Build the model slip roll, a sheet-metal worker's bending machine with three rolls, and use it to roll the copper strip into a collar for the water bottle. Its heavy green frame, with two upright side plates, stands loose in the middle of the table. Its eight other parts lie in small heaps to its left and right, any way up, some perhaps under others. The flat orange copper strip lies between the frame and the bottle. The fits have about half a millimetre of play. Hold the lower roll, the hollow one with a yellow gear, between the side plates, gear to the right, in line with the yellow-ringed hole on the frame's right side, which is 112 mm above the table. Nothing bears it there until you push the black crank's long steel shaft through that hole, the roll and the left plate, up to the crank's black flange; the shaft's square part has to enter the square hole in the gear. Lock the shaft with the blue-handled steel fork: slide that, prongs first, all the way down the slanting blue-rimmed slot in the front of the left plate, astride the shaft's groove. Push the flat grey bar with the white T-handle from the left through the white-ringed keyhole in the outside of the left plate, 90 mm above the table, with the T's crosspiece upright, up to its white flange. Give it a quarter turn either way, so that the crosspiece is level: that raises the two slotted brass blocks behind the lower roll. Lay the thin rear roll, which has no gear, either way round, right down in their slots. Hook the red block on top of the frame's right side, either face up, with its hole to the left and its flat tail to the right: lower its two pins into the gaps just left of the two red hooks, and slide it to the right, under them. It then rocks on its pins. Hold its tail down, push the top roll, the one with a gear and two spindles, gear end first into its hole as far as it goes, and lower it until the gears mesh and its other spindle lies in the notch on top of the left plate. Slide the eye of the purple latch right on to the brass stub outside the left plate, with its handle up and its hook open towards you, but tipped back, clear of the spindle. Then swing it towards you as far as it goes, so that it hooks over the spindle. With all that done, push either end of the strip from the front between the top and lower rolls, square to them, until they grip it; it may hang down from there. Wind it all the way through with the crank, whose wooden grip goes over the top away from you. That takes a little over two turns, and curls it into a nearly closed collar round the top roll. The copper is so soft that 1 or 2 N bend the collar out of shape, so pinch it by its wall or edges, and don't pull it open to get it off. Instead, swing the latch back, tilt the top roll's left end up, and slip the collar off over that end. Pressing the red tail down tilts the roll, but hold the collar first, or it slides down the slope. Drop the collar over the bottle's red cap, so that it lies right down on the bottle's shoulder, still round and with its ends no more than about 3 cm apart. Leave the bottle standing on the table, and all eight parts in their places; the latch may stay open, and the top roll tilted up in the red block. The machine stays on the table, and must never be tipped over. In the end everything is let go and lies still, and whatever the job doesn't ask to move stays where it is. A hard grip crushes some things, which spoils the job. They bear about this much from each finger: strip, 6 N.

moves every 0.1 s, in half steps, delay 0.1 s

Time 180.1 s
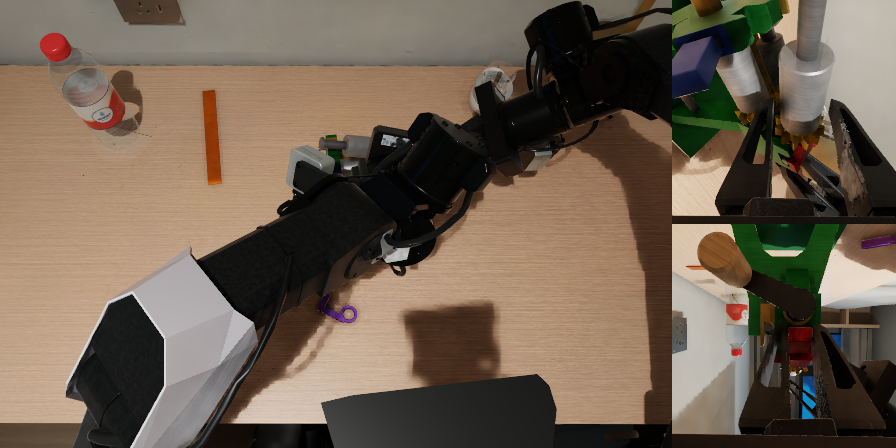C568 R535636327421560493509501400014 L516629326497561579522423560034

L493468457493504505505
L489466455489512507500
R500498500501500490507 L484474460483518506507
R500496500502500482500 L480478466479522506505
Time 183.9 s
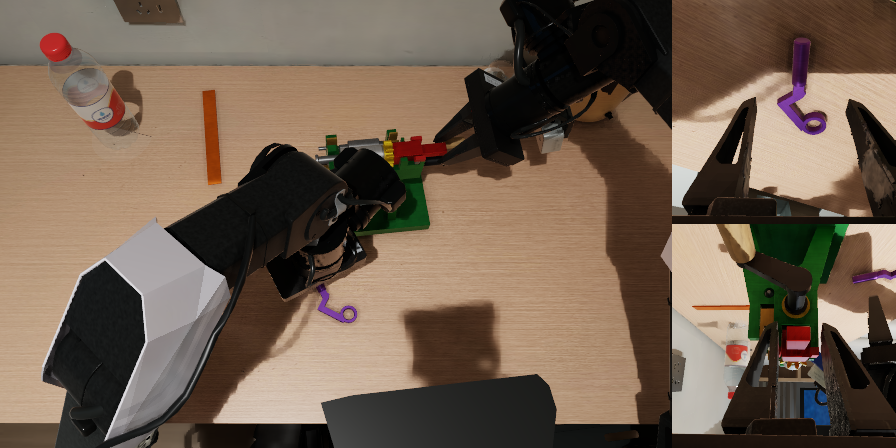C568 R535633326441580495509501400025 L498656293497600504589500546055

R516474502502502504500 L499540508498500502472
R515472506511492509500 L497550508498500502483
R517478506521484512500 L498548504
R515484506525480515506 L496542502
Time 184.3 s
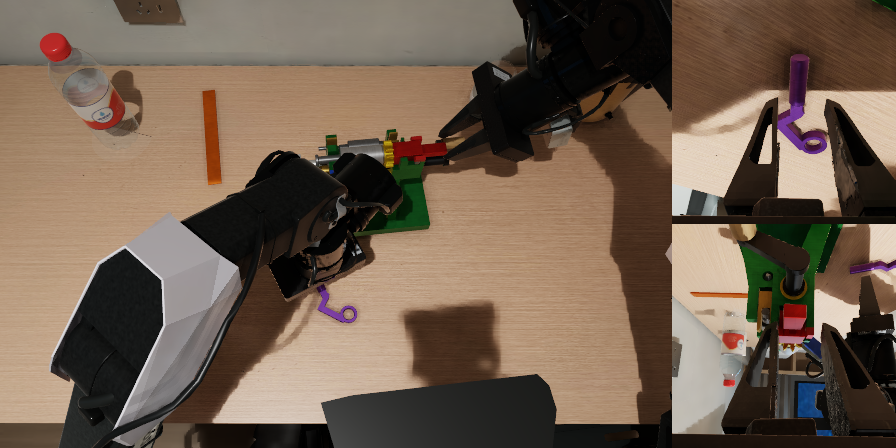C568 R536629326437578496513506401025 L498662294497600503589501545029

R518488502525480515506 L496536502
R522492504527482515507 L498522502
R524496505529482515500 L498508502
R525502507529482515505
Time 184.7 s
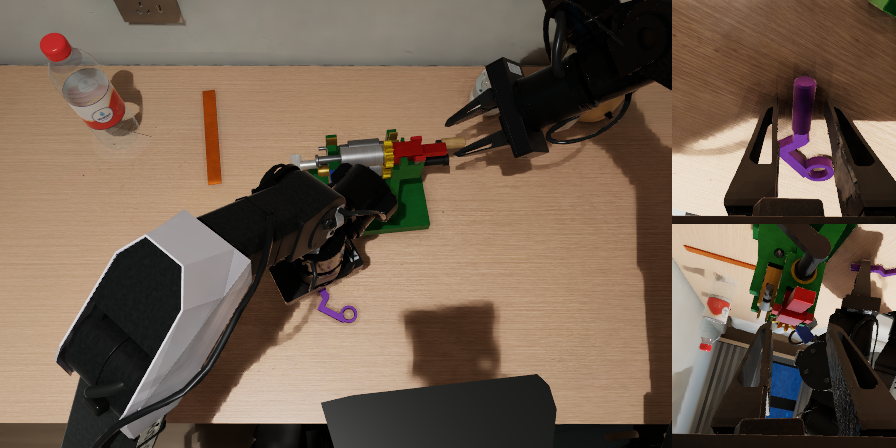C568 R538626327429570500527527407033 L497668294497600503589501545028

R527506509529484513500
R529514513529486513505 L500500500500500502471
R529518513529486513500 L500498502500500502471
R531524515531486511500 L500500500500500500485
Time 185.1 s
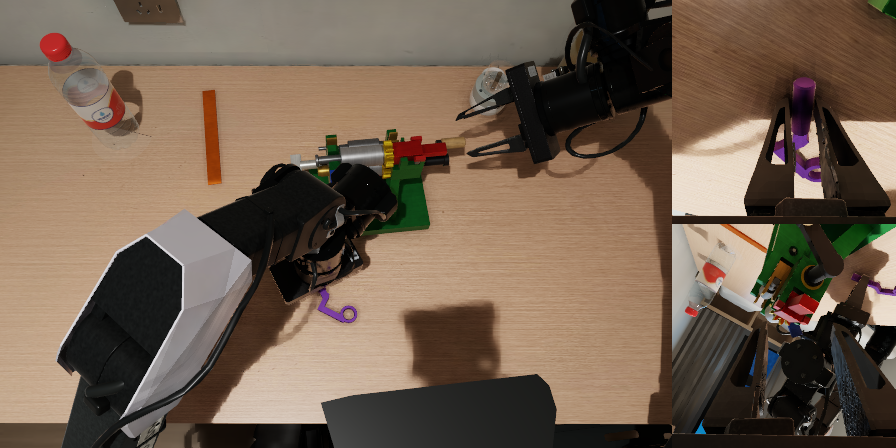C568 R542627328421562504534549420038 L497668294497600502589502545013

R532528518531486509500 L502500500502500500489
R532532520531488509500 L502500500502500500489
R530532517529490509500 L500500500500500500489
R523524512517494506500
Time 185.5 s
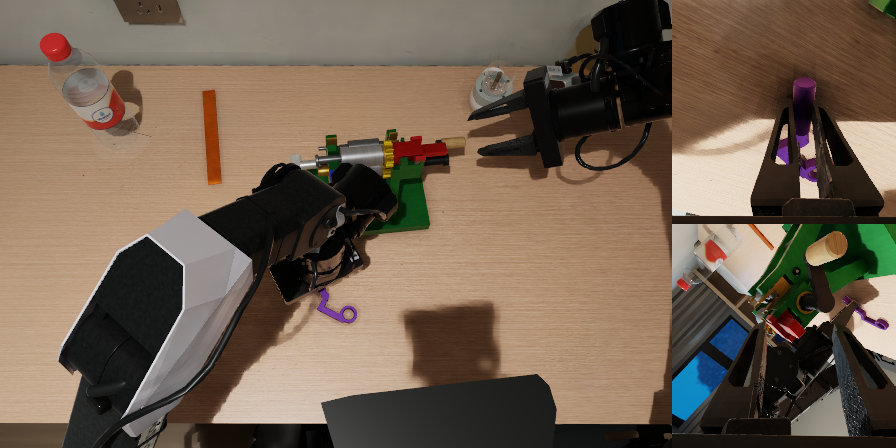C568 R547632331416554508538569438039 L497668294497600502589502545011

R521520510514496503500
R517518512516496504500
R519520510516496504500
R515520508512496503500
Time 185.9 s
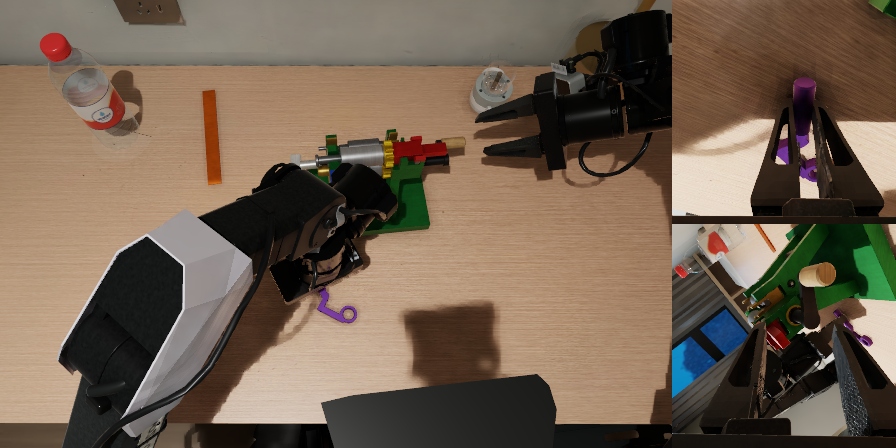C568 R549635333414549511538577449039 L497668294497600502589502545011

R513516507508498503500
R513514507508498501500
R513514507510498501500
R515514508512498503500
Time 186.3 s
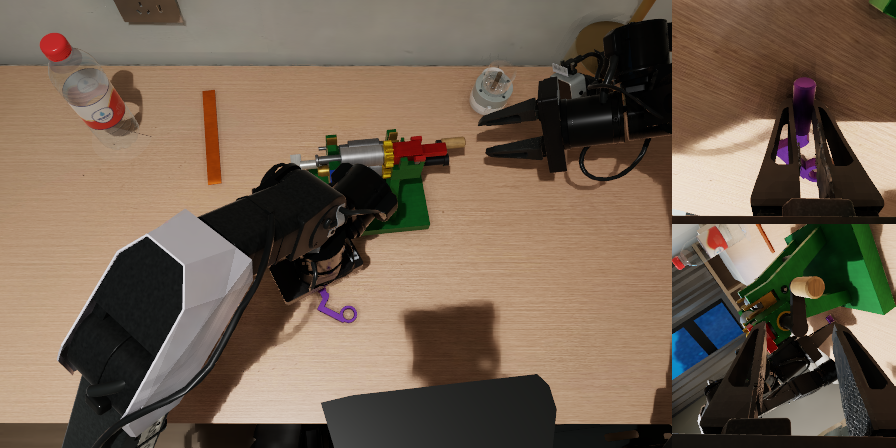C568 R551637334413547512538581455039 L497668294497600502589502545011

R512512505508500503500
R510508503523490496500
R506504503541480492500
R506504503568466489500
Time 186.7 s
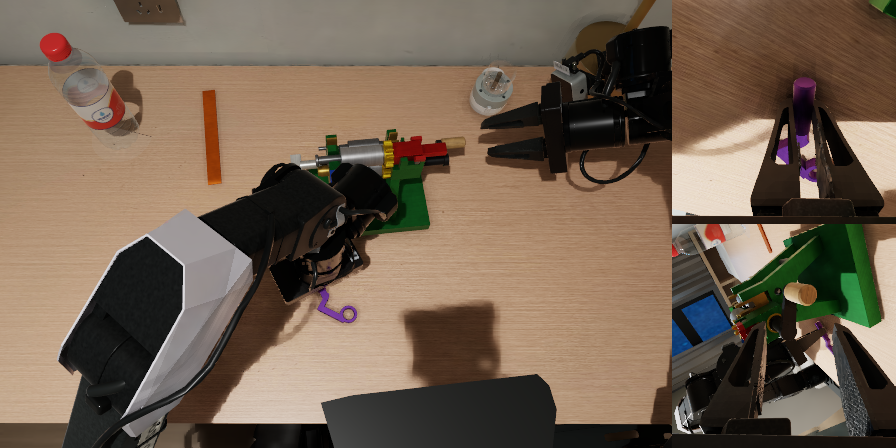C568 R552639334412545512540587470039 L497668294497600502589502545011

R506502505588456487500
R506502505594454486500
R506502505594454486500
R506502503596454486500
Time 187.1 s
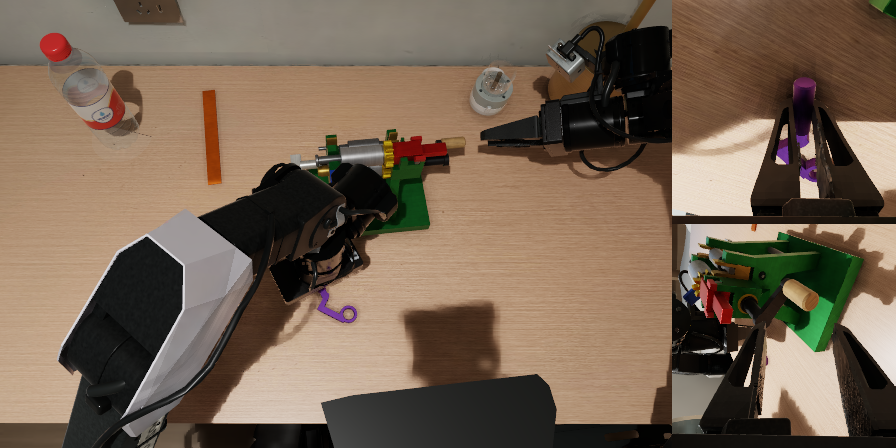C568 R552639334412546512546579540039 L497668294497600502589502545011

R506502503596452486500
R506504503594452486500
R506502505594454486500
R506502505596454486500
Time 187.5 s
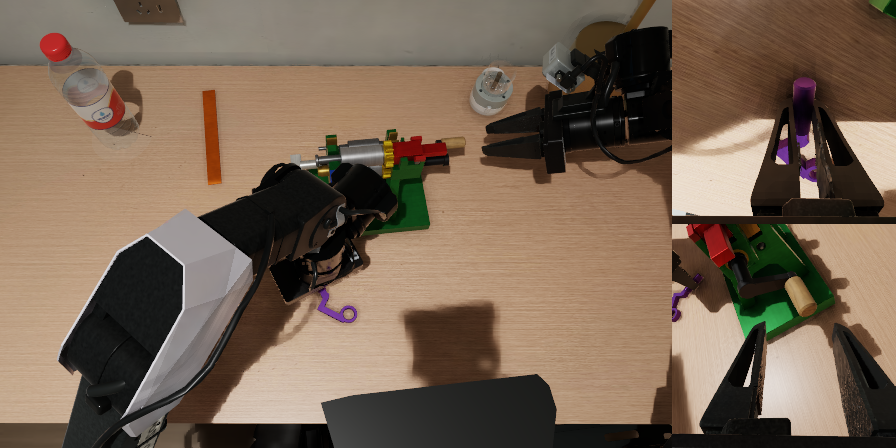C568 R552639334412545513522516596039 L497668294497600502589502545011

R506502503596452486500
R506502503574464488500
R506502503553474492500
R506502503529488495500
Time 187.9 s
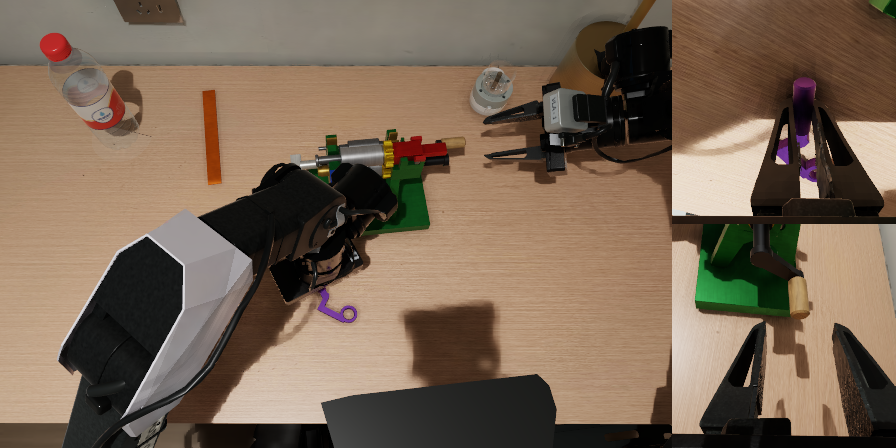C568 R552639334412545513495464593039 L497668294497600502589502545011

R506502505506498499500
R506502505
R506502503
R506502503
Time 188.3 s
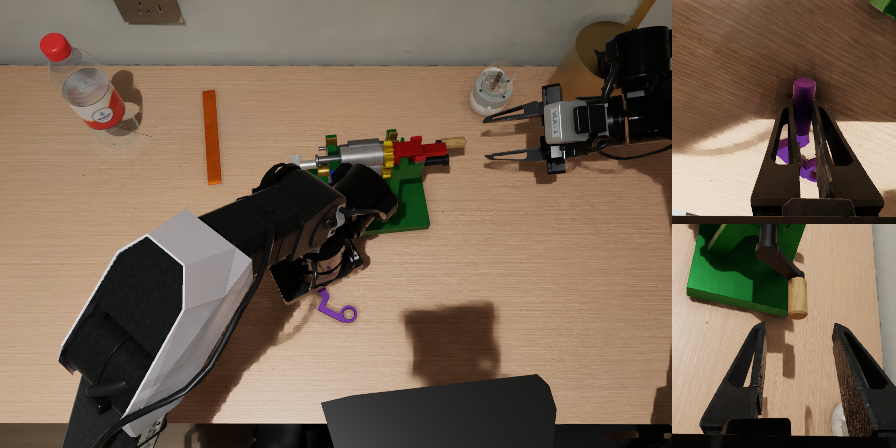C568 R552639334412545513491457590039 L497668294497600502589502545011

R506502503
R504502502
hold
hold
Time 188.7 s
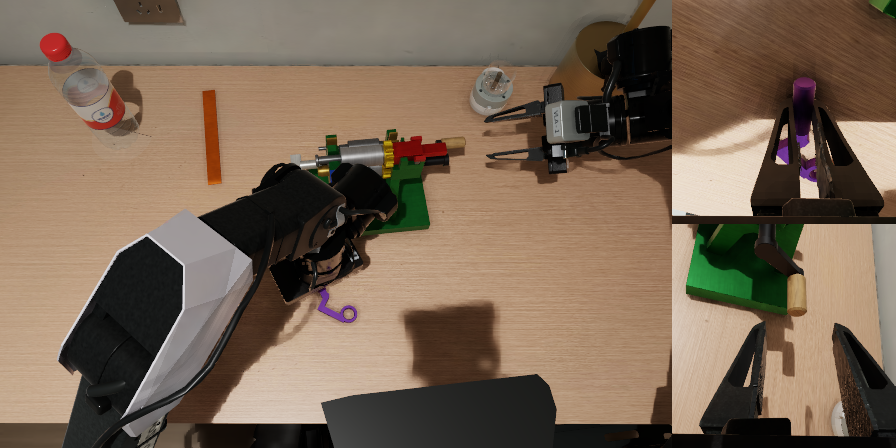C568 R552639334412545513491457590039 L497668294497600502589502545011

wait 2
R486508502500500500490 L502478500
R474516503500500500490 L502456500
R464520502500498500494 L503446508509508493490
R460522498 L505448513515514488490
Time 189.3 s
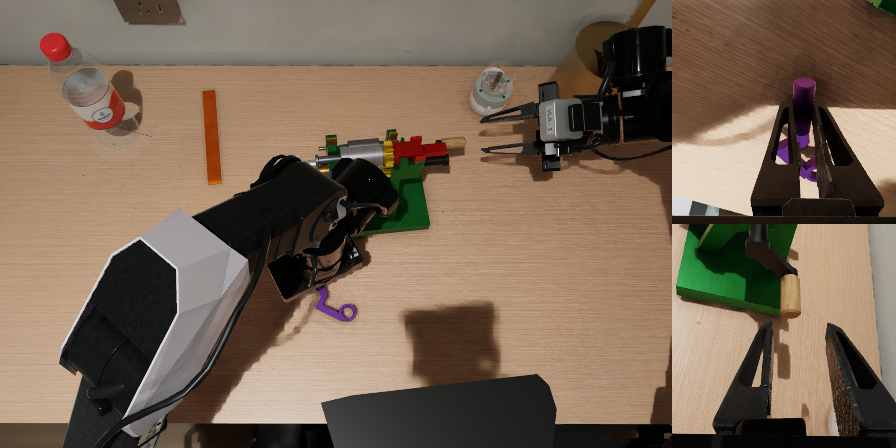C568 R550640336412545514492457590030 L497664295496600502590502544011

R464520500 L498444518524520484490
R468516499 L495438524530522483490
R470514499 L491436523532522481490
R470514499 L491438523532522479490
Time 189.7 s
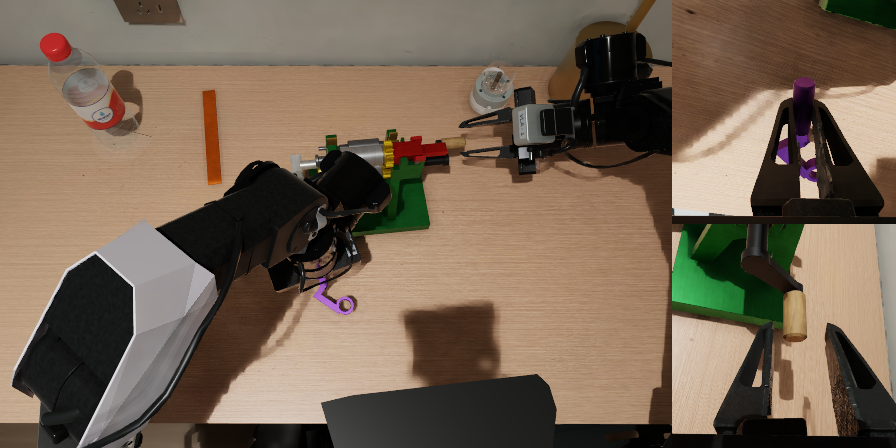C568 R545643336412545514492457590030 L498659298505599515595491530011

R478510498 L489440525532522479490
R488506497 L489440525530522481490
R494502497 L490442523530522481490
R496500498 L491444523530522479490
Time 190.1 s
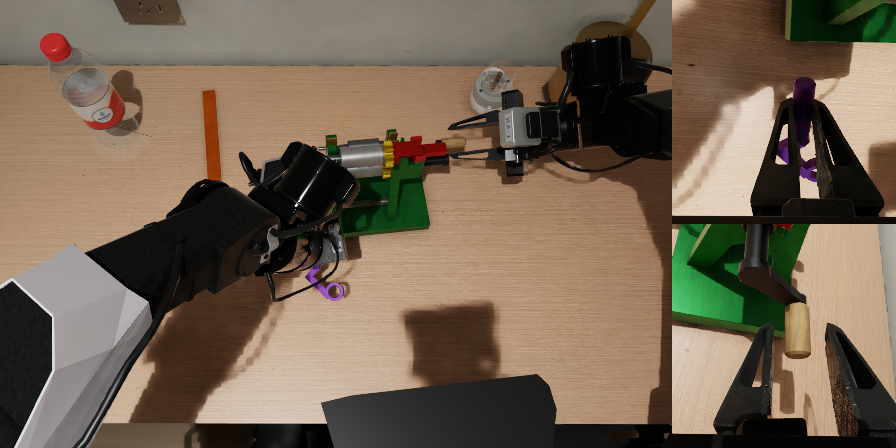C568 R542644337412545513492457590030 L497652302519593530597477509011

R496500498500500500480 L490446521530522479490
R496500498500500500480 L490446523530522481490
R496500498500500500489 L488448523530522481490
R496500498 L488450523532522481490
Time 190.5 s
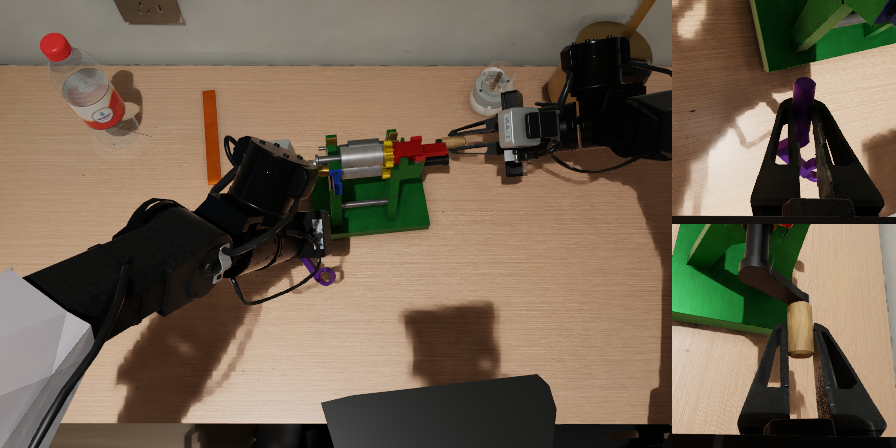C568 R542645336412545514492457590015 L497645307536584541593466487011

L486454521530520481490
L488456521530522481490
R498500500500500500506 L488458523530522481490
R498500500 L486460523530520483490
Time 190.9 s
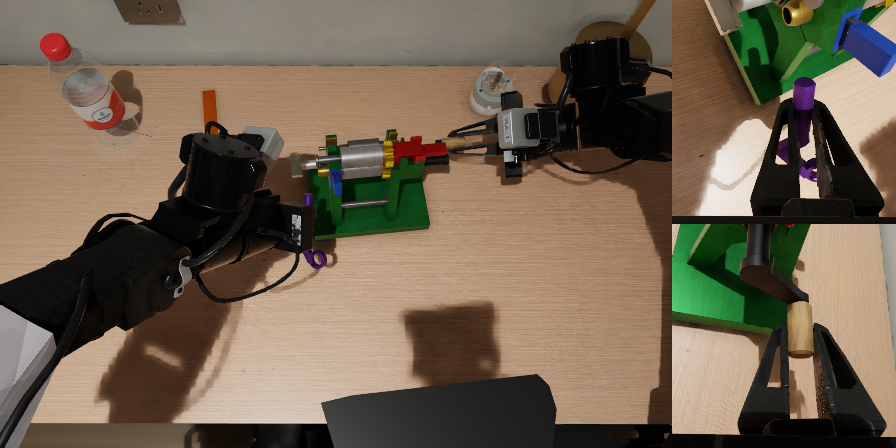C568 R542645336412545514492457590015 L496639311556568548583460461011

L486464523530520483490
L488466521530522483490
L488470523530522483490
L486474523528522485490
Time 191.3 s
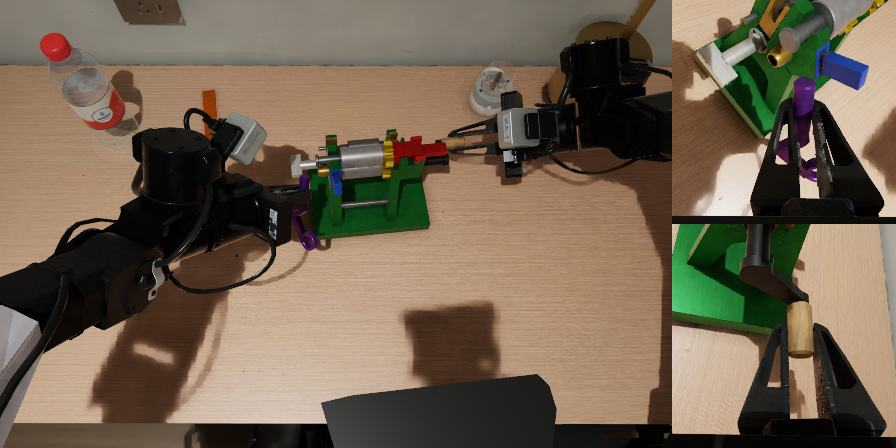C568 R542645336412545514492457590015 L495634315569553549571460442011

L486482523526522487490
L487492525526522487490
L489498525526522487490
L489500525524522486490
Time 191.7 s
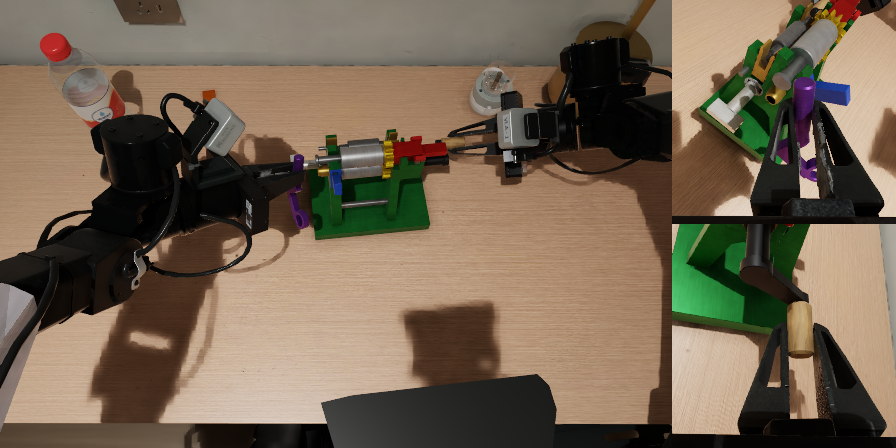C568 R542645336412545514492457590015 L494628318582535545556468423011

L489502525522524486490
L489502527524524486490
L489502527526522487490
L489504527524522486490
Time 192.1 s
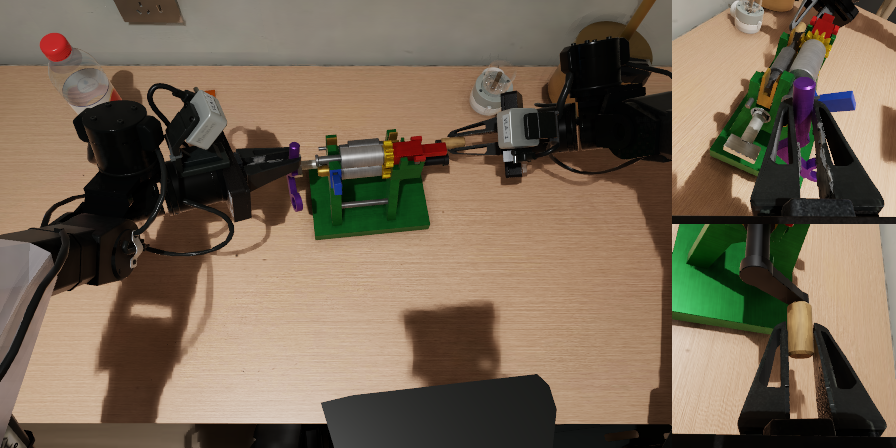C568 R542645336412546514492457590015 L493626322592519534538478410011

L493502527524522484490
L495502530524522486490
L498510522517518490490
L500512518513514491490
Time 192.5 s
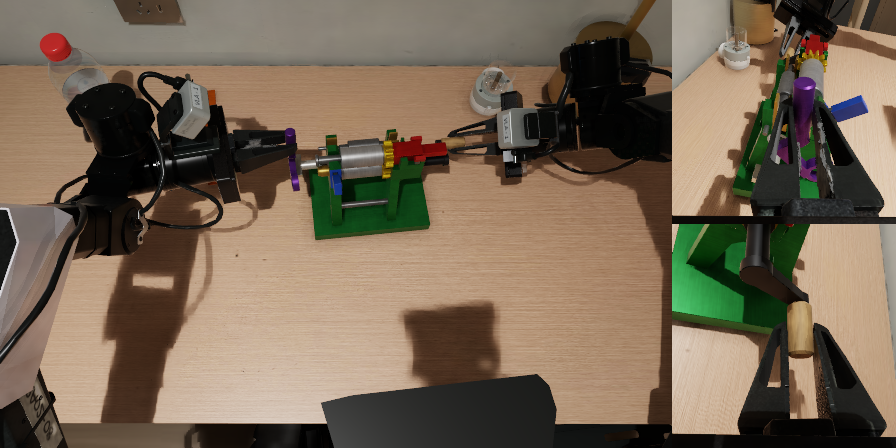C568 R542645336412546514492457590015 L492624325598505521521492403011

L507512511507508495490
L511510507
L516504504
L520498502
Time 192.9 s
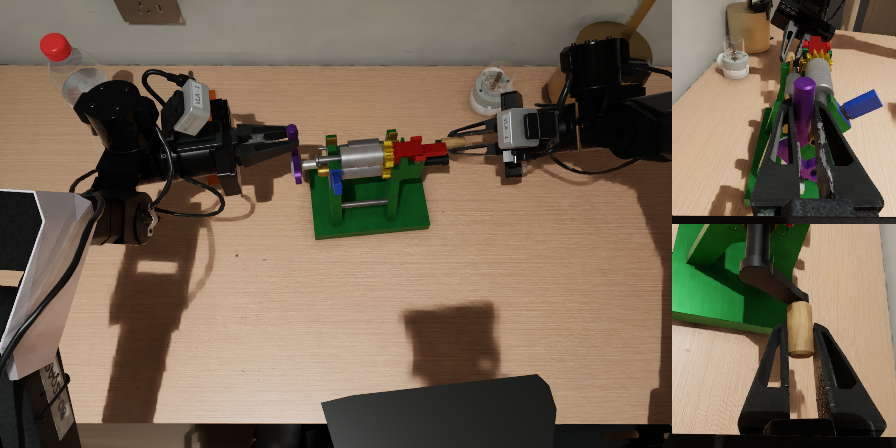C568 R542645336412546514492457590015 L493626327599501517517496401011

L520498500
L514500499
L506500499
hold
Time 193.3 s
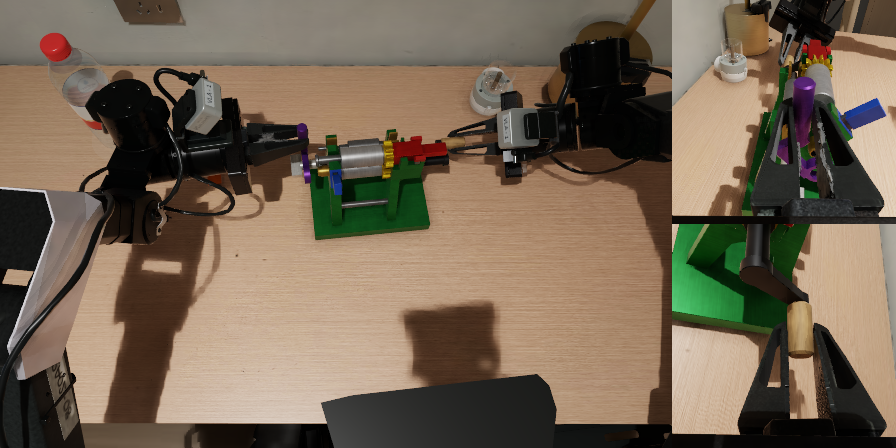C568 R542645336412546514492457590015 L496626328599501516516496401011

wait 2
L508498501502504500490
L514500501
L516500500
L514502499
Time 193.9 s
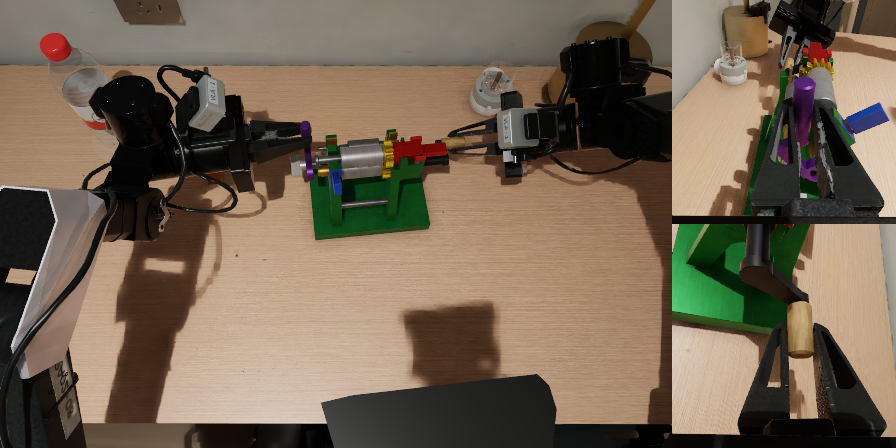C568 R542645336412546514492457590015 L497625328599501515515496401011

L512502501
L510502501
L510502501
L510500501
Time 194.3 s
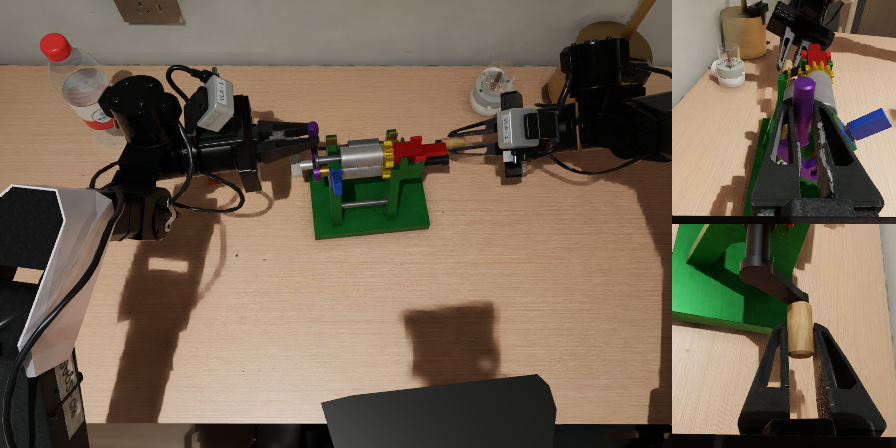C568 R542645336412546514492457590015 L499626328599501515515497401011

L512502501
L512502501
L512502501
L512502501
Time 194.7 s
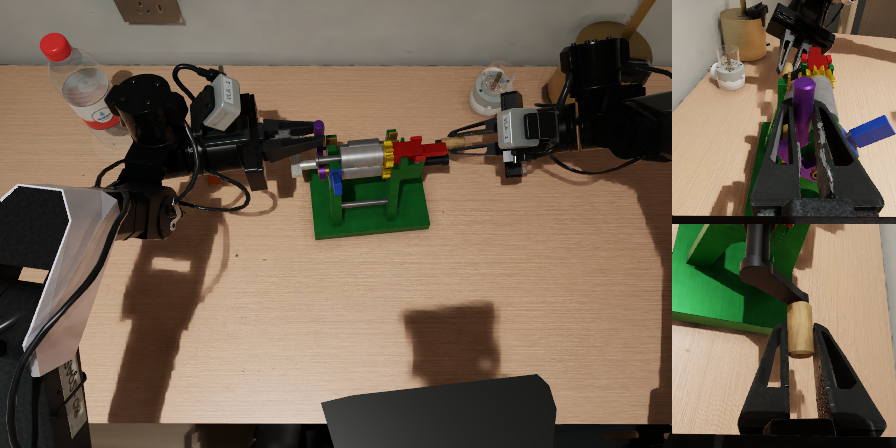C568 R542645336412546514492457590015 L501625328599500515515497401011

L510504501
L506502501
L504502500
L504502500
L504502500
L504502500
L502502500
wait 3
L502502496506500501490
L503500492512500501490
L501498488524500501490
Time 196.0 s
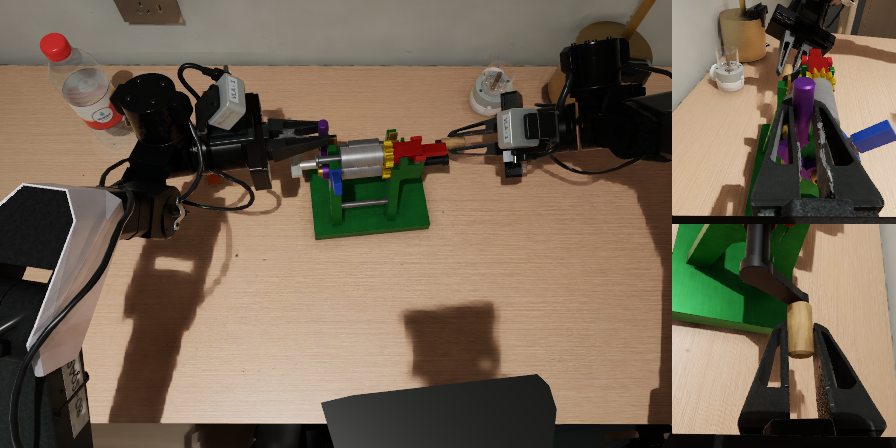C568 R542645336412546514492457590015 L502625328599500514514499401011

L502498482530500501490
L502498480534498504490
L502498478536498504490
L502500478536498504490
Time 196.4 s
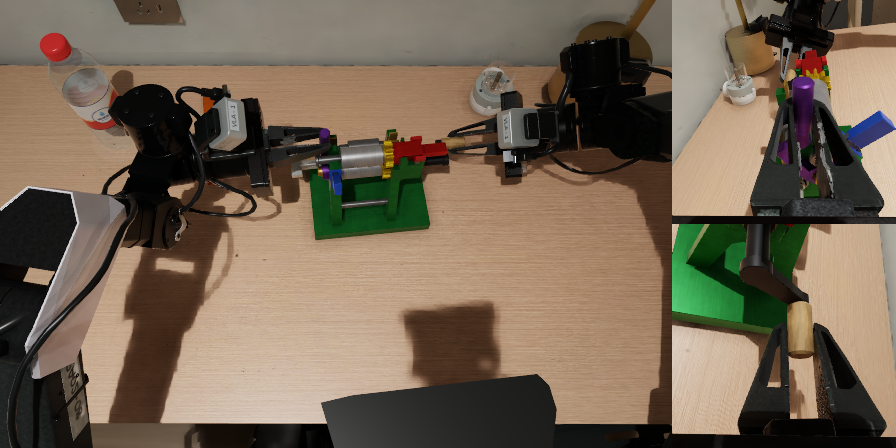C568 R542645336412546514492457590015 L502625325599498514514521403011

L502502478534500504490
L502502480534500506490
L502504482530498505490
L499504486520498502490
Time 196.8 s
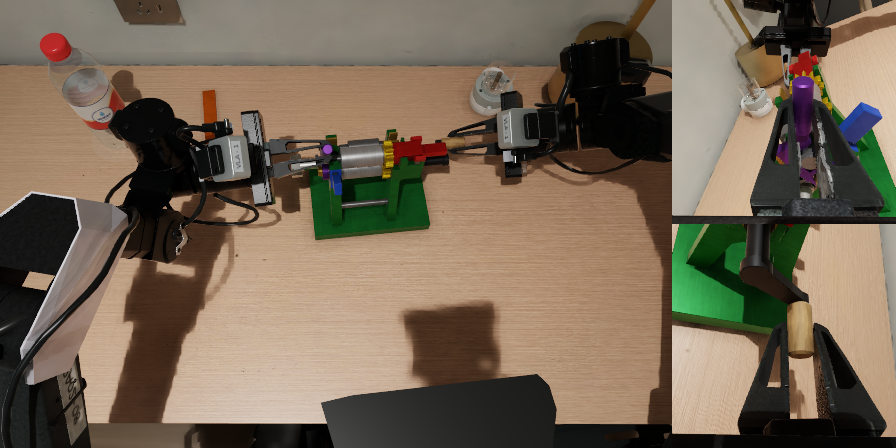C568 R542645336412546514492457590015 L503625322599497513513545412011

L499504488518498502490
L499504486522500502490
L499504488518500502490
L498504486516500502490
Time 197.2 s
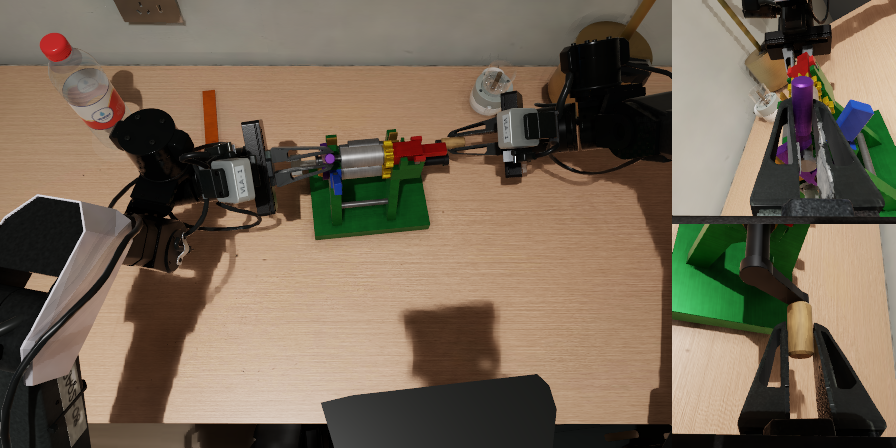C568 R542645336412546514492457590015 L503625320599496514514557419012

L498506484516502502490
L498506484512504503490
L498506486504506502490
L498504486500506502490
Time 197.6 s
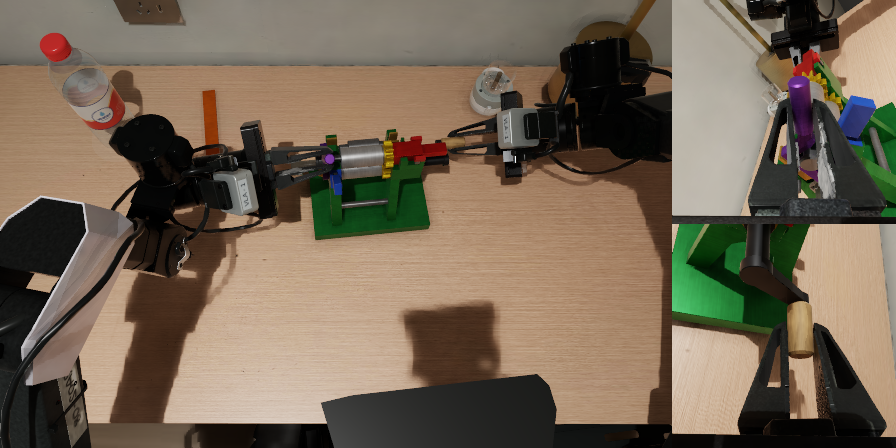C568 R542645336412546514492457590015 L503625320599495516515564425013

L499506486498506502490
L499504486498506500490
L499504486498506500490
L498506486498506500490
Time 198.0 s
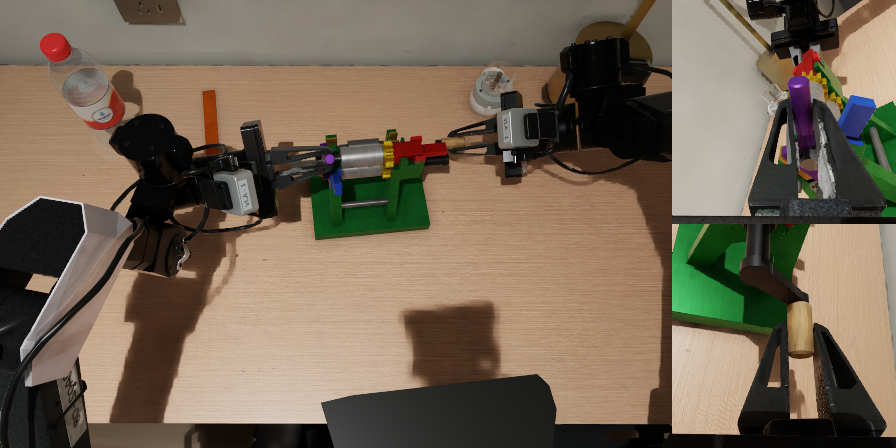C568 R542645336412546514492457590015 L503625320599496516515565425013

L498506486498506502490
L499504486498506502490
L497504488490506497490
L495502491483506492490
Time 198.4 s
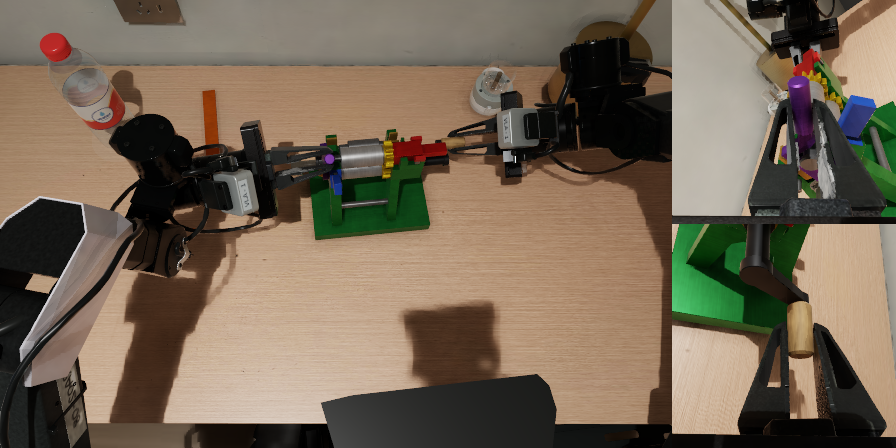C568 R542645336412546514492457590015 L503625320599495516515564424013

L495502491489506491490
L493504493499506492490
L495504491504504496490
L495504491508502499490
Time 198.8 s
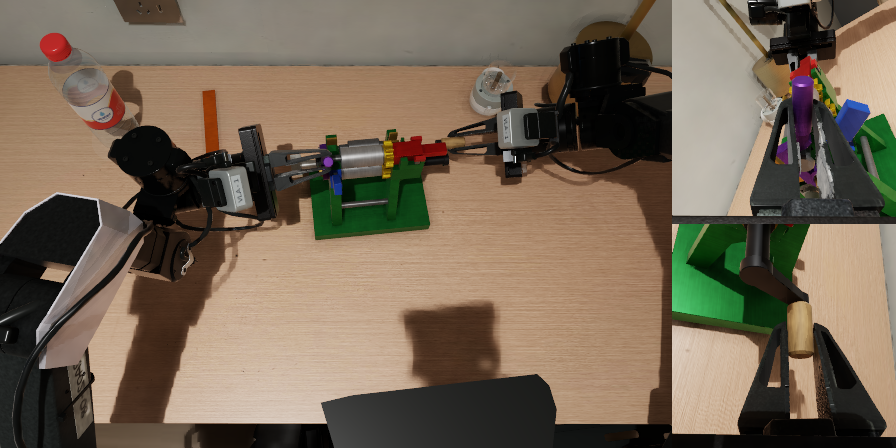C568 R542645336412546514492457590015 L503625319599491514517558421011

L495502491510502501490
L497504492510502501490
L497502494
L496502496
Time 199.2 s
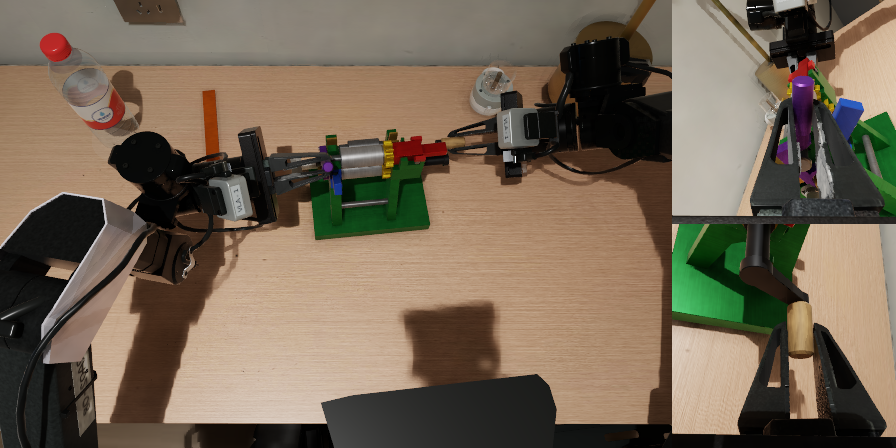C568 R542645336412546514492457590015 L503626318599490513517563424011

L496502496
L496502496
L496502496
L496502498
L496502498
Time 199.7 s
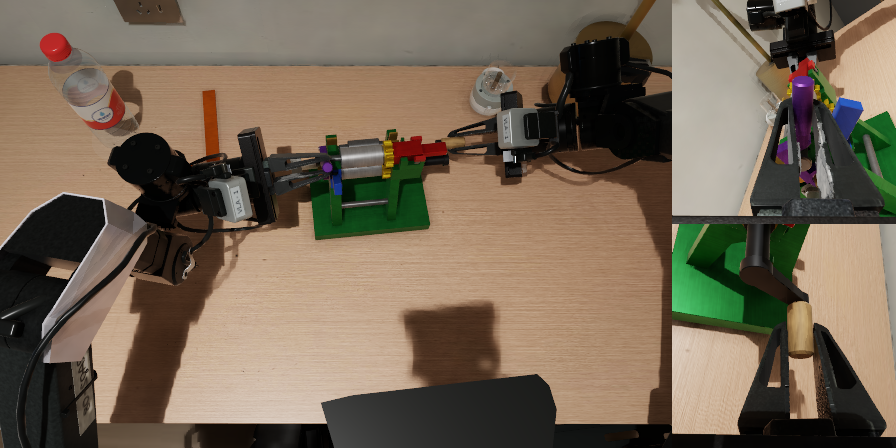C568 R542645336412546514492457590015 L503626318599490514517563424011

L498502498
L498502496500502502518
L498502498500502502518
L498500500498500500514
L500492504
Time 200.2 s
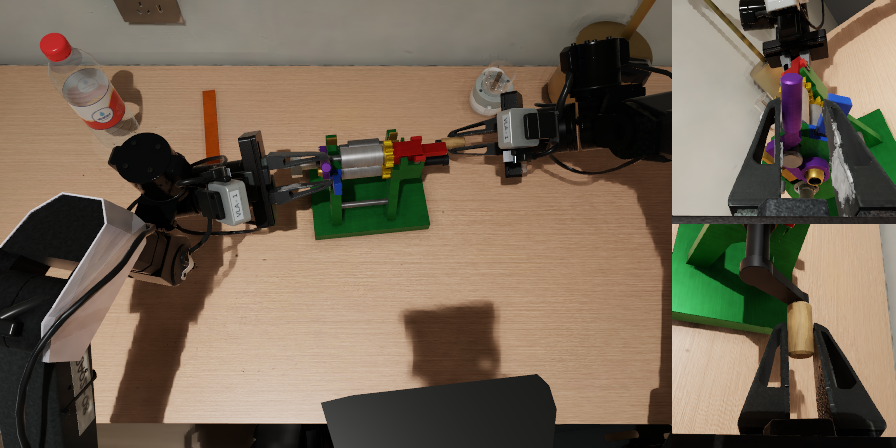C568 R542645336412546514492457590015 L502627317599491512515563424027

L500494504
hold
hold
L480500502500496504500
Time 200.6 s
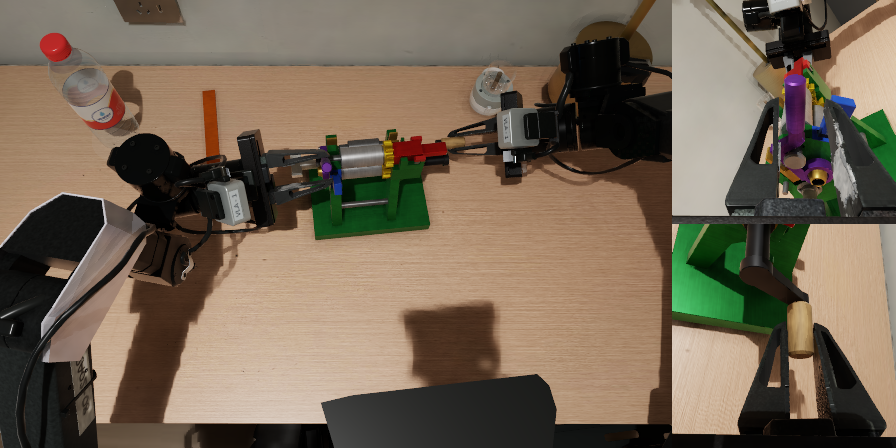C568 R542645336412546514492457590015 L502626317599490512516564424028

L458502502497496510500
L451496509491486507505
L456482517490474501505
L463484522486468499507
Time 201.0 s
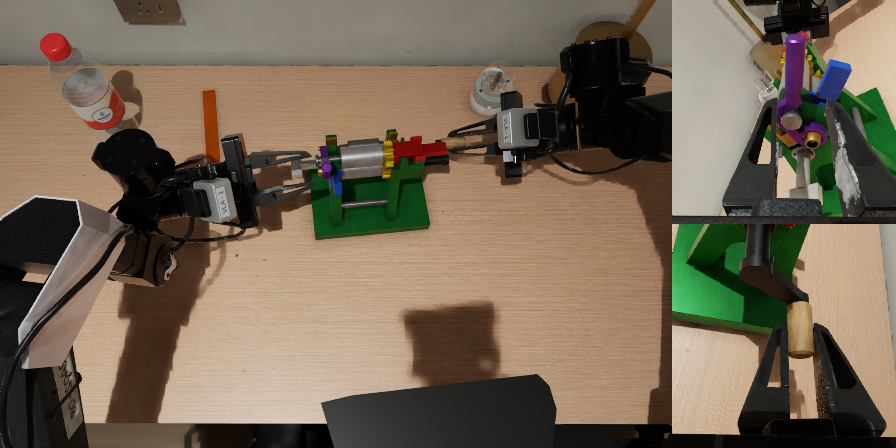C568 R542645336412546514492457590015 L496629319598496519518559421030

L463488522484466496505
L465488522485466494507
L467490523485466494505
L467492523482466496508
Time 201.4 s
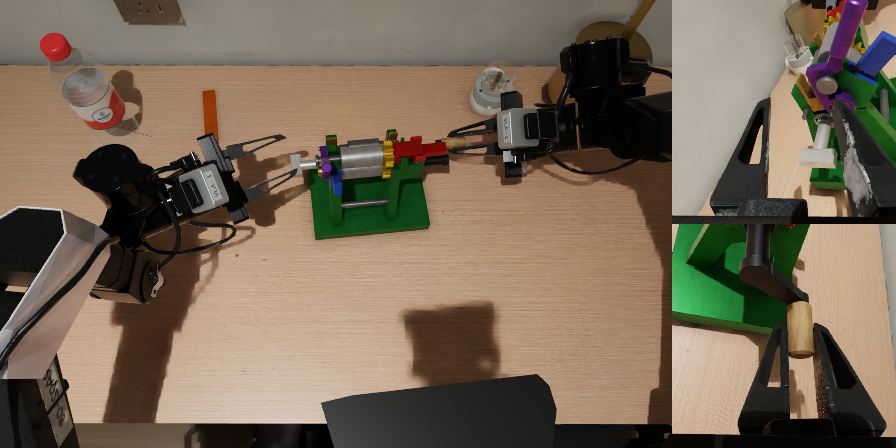C568 R542645336412546514492457590015 L490630325591498542538547421039

L467492523482466496506
L469492523484466496507
L469496523485466494505
L472498521483468494500
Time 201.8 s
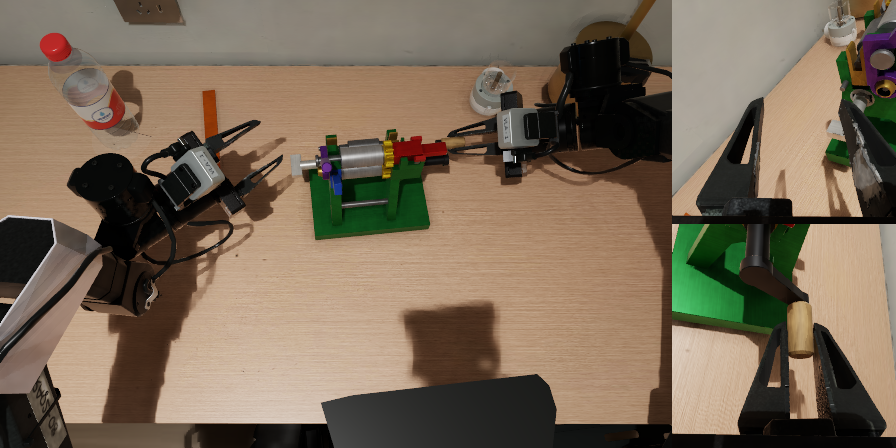C568 R542645336412546514492457590015 L483632331577504564559535427047

L474500521482468496500
L474502521484468496500
L476502522485468494500
L476508522483468494500
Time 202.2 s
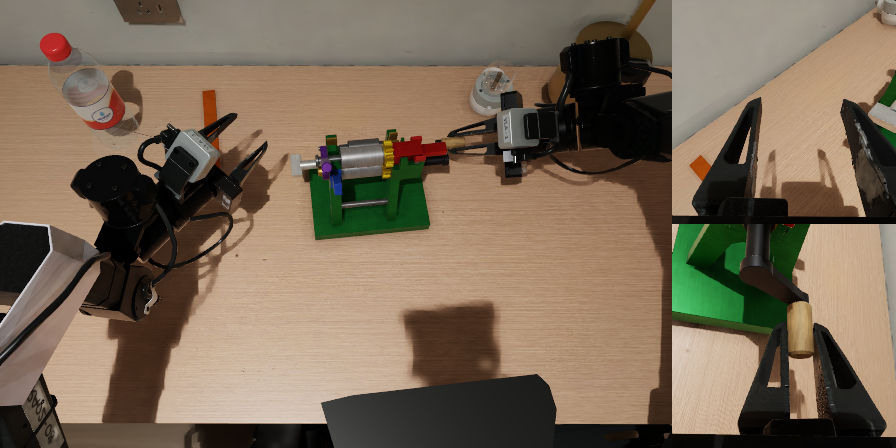C568 R542645336412546514492457590015 L476636337557513581578522442049

L476508522482468496500
L475508524484468496500
L477508524485468494500
L477512524485468494500
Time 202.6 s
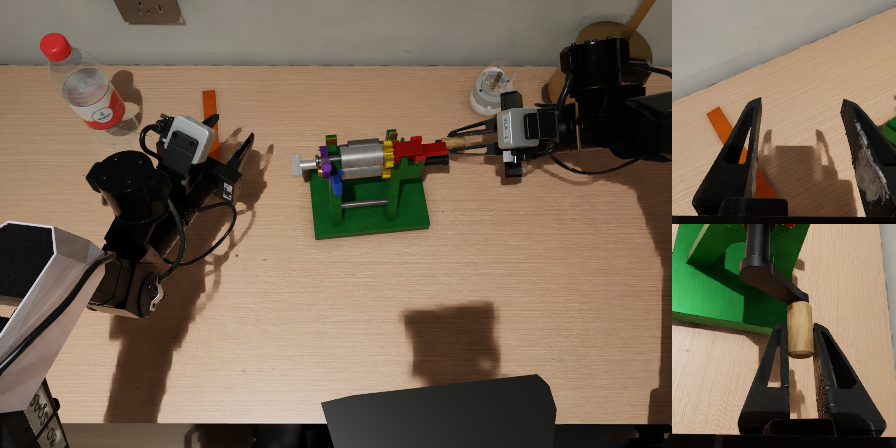C568 R542645336412546514492457590015 L470641341539524589590513457049

L477518526483468494500
L477524526480468496500
L477528526480468496500
L477536526480468496500
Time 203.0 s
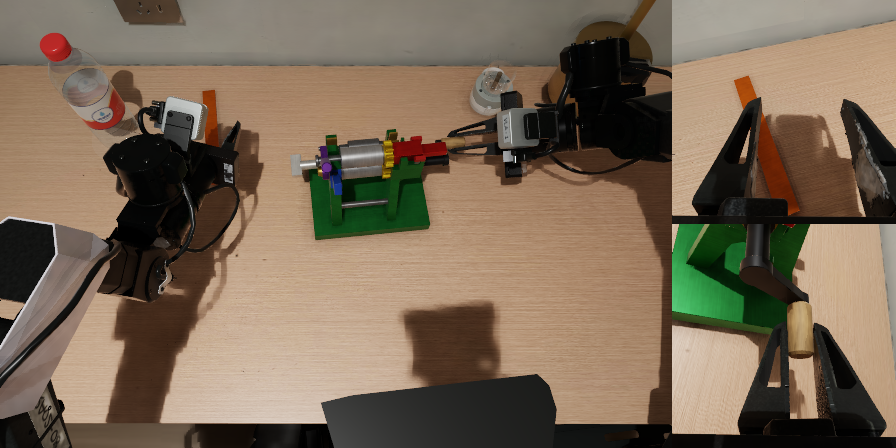C568 R542645336412546514492457590015 L463645347515536592598505482049

L479540524482472496500
L490532517486482499500
L492530515488486499500
L491526513490486497500
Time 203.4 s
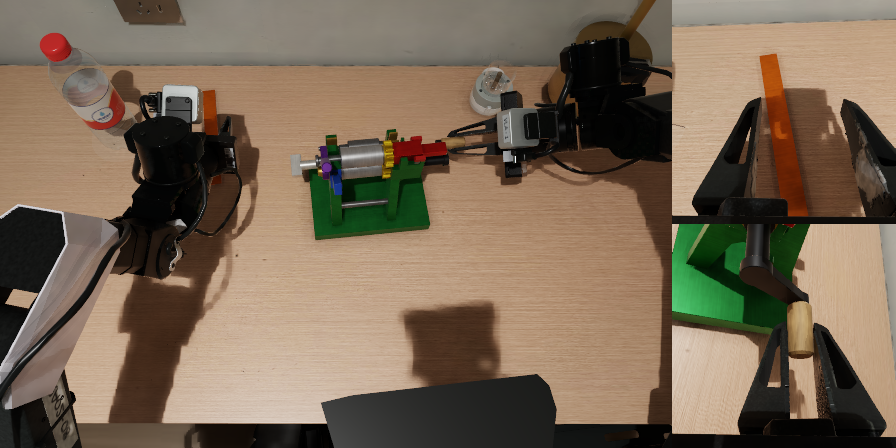C568 R542645336412546514492457590015 L460650350502544590600502497049

L491524513490486497500
L493522511490488499500
L497516508494492499500
L497516508494492499500
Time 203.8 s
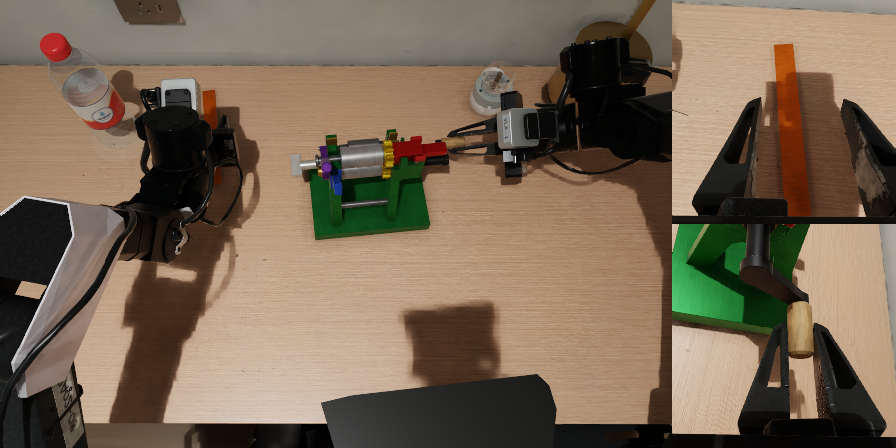C568 R542645336412546514492457590015 L457653352494549587600501506049

L495518508494492499500
L495516510494492499500
L495516506494492499500
L500512504496496500500
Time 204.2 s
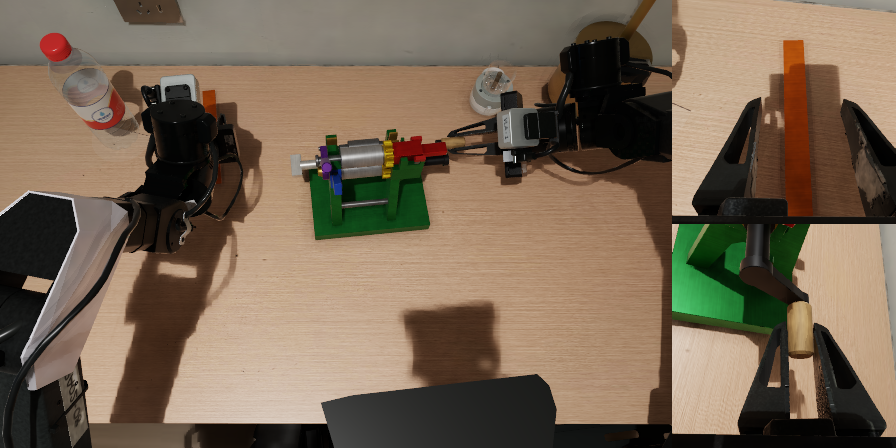C568 R542645336412546514492457590015 L456655353489552585599501513049

L502508502
L504506500
L504504500
L504504500
L502504500
L502504500
hold
